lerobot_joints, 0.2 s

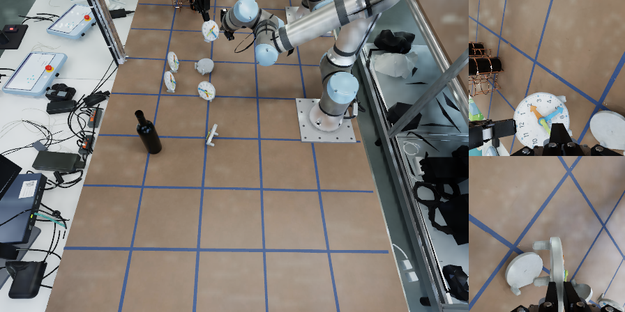R joints 95 -63 78 -87 -59 138, 570 -48 214, -32 50 -80, -57 58 59, 10. L joints -94 -91 -125 -30 52 142, 489 45 231, 30 -63 -71, -31 64 -70, 0. Camera 449 1126 1008, -3 -48 -88, -100 -2 4
{"right_j1.pos": 94.6, "right_j2.pos": -63.4, "right_j3.pos": 78.2, "right_j4.pos": -87.3, "right_j5.pos": -58.9, "right_j6.pos": 138.0, "right_grip.pos": 11, "left_j1.pos": -93.7, "left_j2.pos": -91.0, "left_j3.pos": -124.6, "left_j4.pos": -29.9, "left_j5.pos": 52.0, "left_j6.pos": 142.1, "left_grip.pos": 0}

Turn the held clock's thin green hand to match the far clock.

{"right_j1.pos": 97.0, "right_j2.pos": -48.3, "right_j3.pos": 56.1, "right_j4.pos": -81.9, "right_j5.pos": -70.9, "right_j6.pos": 121.3, "right_grip.pos": 0, "left_j1.pos": -93.7, "left_j2.pos": -91.0, "left_j3.pos": -124.6, "left_j4.pos": -29.9, "left_j5.pos": 52.0, "left_j6.pos": 142.1, "left_grip.pos": 0}
